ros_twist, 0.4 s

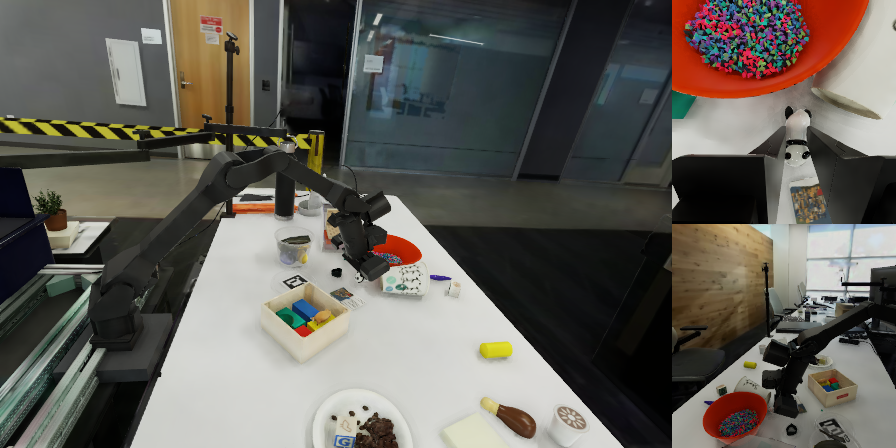R 508 199 34, 37 14 -92, 36 -93 0, 16. Camera 276 -506 499, 18 89 -41, 98 -15 11

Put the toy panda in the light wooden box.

twist: {linear: {x: -0.097, y: -0.075, z: 0.130}, angular: {x: 0.01, y: 0.09, z: -0.60}}
gripper: {position: 0.011}
